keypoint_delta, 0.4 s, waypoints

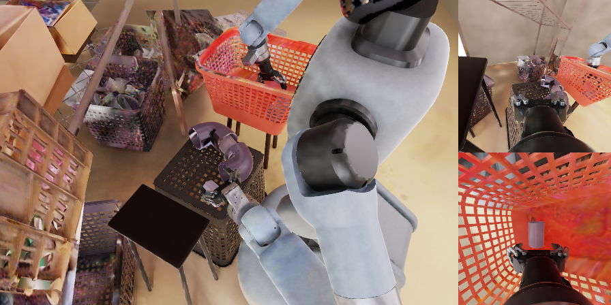R 205 907 1017, 41 90 -13, -73 41 54, 98. L -48 804 524, -42 47 77, 79 -22 57, 85. Camera 1334, 0 79 61, 100 0 0

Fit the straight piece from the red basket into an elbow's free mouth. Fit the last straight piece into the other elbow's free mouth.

R500500500503498498497502502 L525562482516558468545567452
